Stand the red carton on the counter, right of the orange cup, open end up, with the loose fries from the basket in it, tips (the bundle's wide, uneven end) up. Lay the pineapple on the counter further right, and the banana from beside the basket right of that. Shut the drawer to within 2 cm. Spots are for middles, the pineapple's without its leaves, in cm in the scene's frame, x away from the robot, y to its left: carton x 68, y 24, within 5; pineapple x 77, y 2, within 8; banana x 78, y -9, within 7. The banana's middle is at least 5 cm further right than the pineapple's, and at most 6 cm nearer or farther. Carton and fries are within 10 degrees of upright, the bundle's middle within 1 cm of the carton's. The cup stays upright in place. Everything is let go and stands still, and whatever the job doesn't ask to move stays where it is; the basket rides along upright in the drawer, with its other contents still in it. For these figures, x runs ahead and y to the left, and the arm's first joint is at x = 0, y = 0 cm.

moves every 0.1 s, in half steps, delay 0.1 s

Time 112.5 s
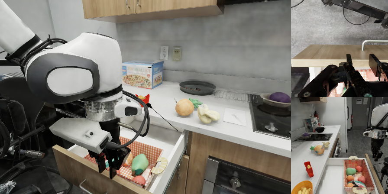C521 R475593331495600495412498548036e406451281

R490566483
R492560488
R496554491
R494550492
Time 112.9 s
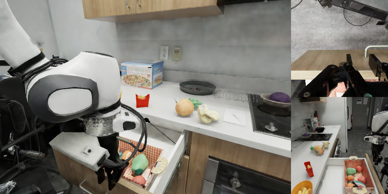C521 R474601330495600494413499549036e413450286

R494544492
R495538494
R495532494
R498530495
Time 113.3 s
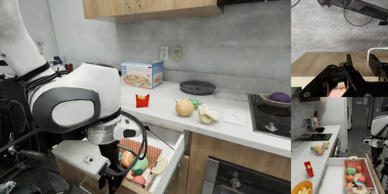C521 R474606330495600494413499549036e419451290

R498528495
R498528496
R496522495
R496518495
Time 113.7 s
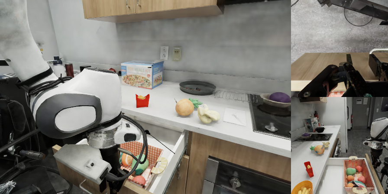C521 R474609330496600494413499549036e422451293

R496512495
R495508494
R495506494
R495506494
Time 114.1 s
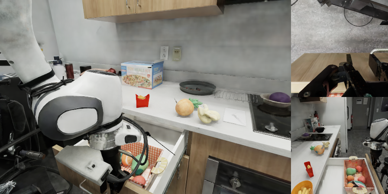C521 R474610331495600494413499549036e424452294

R495506494
R495506494
R495506494
R494506492
R492506493
R490506493
R490504493
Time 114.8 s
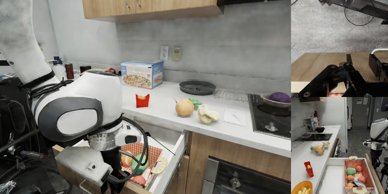C521 R475610331496600494413499549036e424452294

R490504493
R492504493
R492502493
R492502493
R490502493
R490502493
R490502493
R490502493
R490502493
R493502494
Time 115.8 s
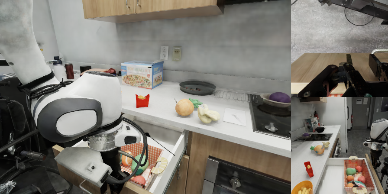C521 R474611330496600494413500549036e424452294

R496500495
hold
hold
hold
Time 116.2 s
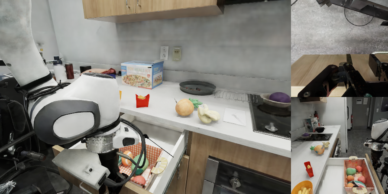C521 R474611330496600494413500549036e424452294

hold
R502496504
R503496507
R507496510
R508496512
R510496513
R512498517
R513498518
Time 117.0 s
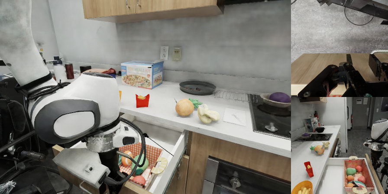C521 R474611331497600495413500549036e424452294

R513500518
R511500519
R511502519
R511504519
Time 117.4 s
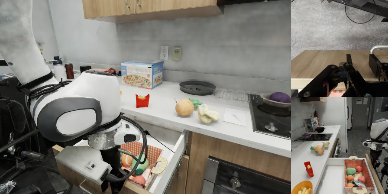C521 R475610332498600495413500549036e424452294

R509506520
R511506524
R517506532501500502500
R527504549504500498500
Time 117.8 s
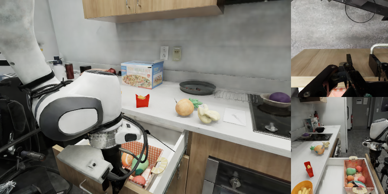C521 R475610333498600495413500550036e425452295

R536504565509498496500
R548504588515498493500
R558502605520498491500
R564502618524498489500
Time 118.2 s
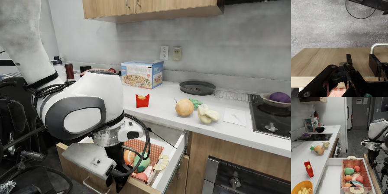C521 R478611338500600498413501550036e427453297

R569502625526498488500
R561502611522496490500
R560504609521496488500
R560506609521496488500
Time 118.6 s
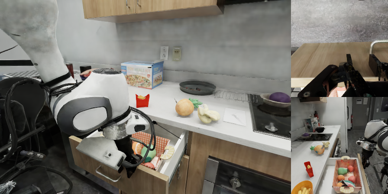C521 R485610351506599509414500551036e432455301

R553506594518496492500
R557508597518496492500
R560508600520496491500
R557508593518496492500
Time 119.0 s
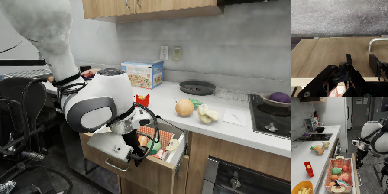C521 R492610363511598519414500551036e438457306

R560508598519496489500
R564506603521496488500
R559506596519496489500
R560506600522496490500
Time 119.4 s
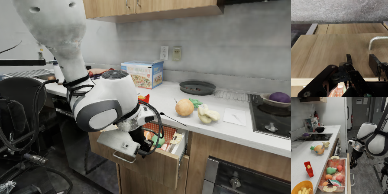C521 R497610373516595526414500551036e444461308

R565506605522496490500
R558508595519496489500
R562508599521496488500
R565508605523496487500
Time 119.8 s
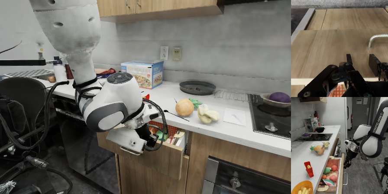C521 R503610383520592535414500550036e451465310

R559508596519496489500
R563508601521496488500
R563508601520496486500
R553508584517496488500
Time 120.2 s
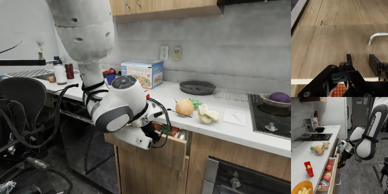C521 R509610394524587543414499551036e458471313

R551508580513496490500
R546510573510496493500
R539510562506496493500
R536510556504496494500
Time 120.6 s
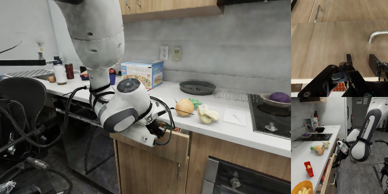C521 R514610403527583548414498551036e463476315

R533510553502494495500
R531510550500494496500
R528512542498494496500
R526512539498496496500
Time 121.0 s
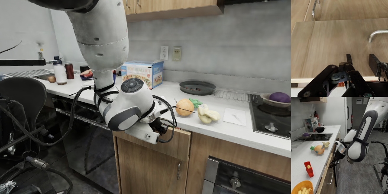C521 R517609408528582550414498551036e464478317

R523514536497496497500
R521514532497496497500
R521514532497496497500
R521514532
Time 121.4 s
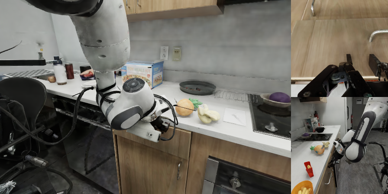C521 R519609411529581551414499551036e465479319

R519514529
R516514526
R514514520
R513514518
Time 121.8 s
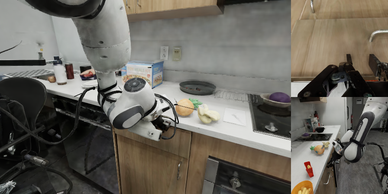C521 R520609412529581551414499550036e465480320

R512514517
R511514515
R511514515
R511514515
R511514515
R511514515
R509514516
